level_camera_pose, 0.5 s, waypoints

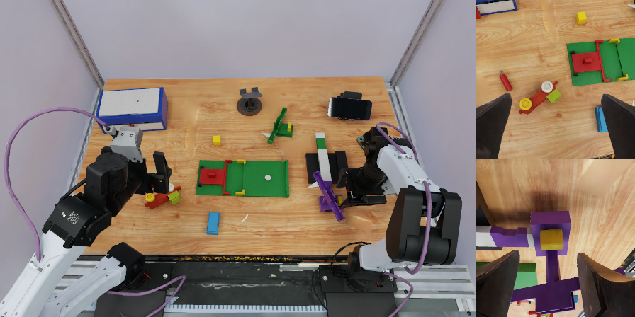R 288 884 413, -4 100 -1, 1 -1 -100, 59. L -231 700 405, 19 46 87, 98 -7 -17, 90. Camera 958, -2 85 52, 100 2 0
R572721353496600499501499400059 L442675351519546587598493483090

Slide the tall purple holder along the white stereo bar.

R573724354500600502499502400060 L442675351519546587598492483090
